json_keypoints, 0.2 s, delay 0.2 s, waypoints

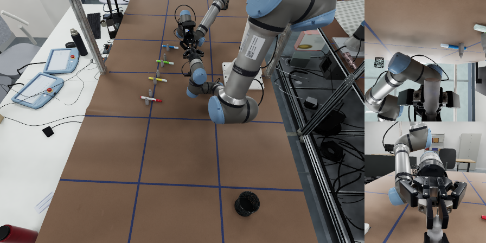R 363 -36 160, -16 93 -33, 99 17 0, 20. L 361 -25 195, 16 -98 -12, 99 16 -1, 15. Camera 383 1114 1006, 2 -57 -82, -100 -3 0
{"right": {"points": [381.5, -147.4, 199.0, 343.1, -38.9, 159.7, 382.1, -32.3, 159.7]}, "left": {"points": [342.1, 92.5, 208.9, 378.6, -22.3, 194.8, 343.9, -28.0, 195.2]}}

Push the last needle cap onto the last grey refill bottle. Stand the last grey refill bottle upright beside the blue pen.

{"right": {"points": [381.7, -147.2, 200.4, 353.6, -37.3, 160.1, 373.4, -34.0, 160.2]}, "left": {"points": [340.5, 92.4, 203.8, 369.2, -23.6, 188.8, 349.3, -26.8, 189.1]}}
